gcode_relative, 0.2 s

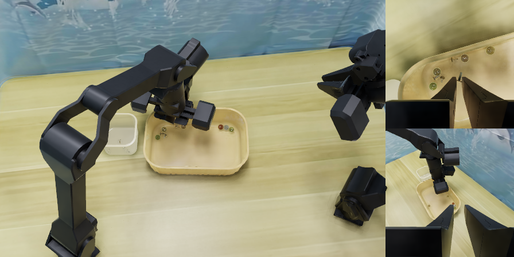R 120 -186 374, 55 57 -61, 72 -69 1, 13. L 264 59 63, 6 -3 -100, -45 -89 0, 5. Camera -226 89 935, 47 -7 -88, -16 -99 -1

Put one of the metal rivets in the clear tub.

T1 G91 G1 X0.0 Y0.0 Z0.0 A0.0 B0.0 C0.0 S14.2
T2 G91 G1 X-0.5 Y-0.2 Z8.0 A0.0 B0.0 C0.0 S0.7
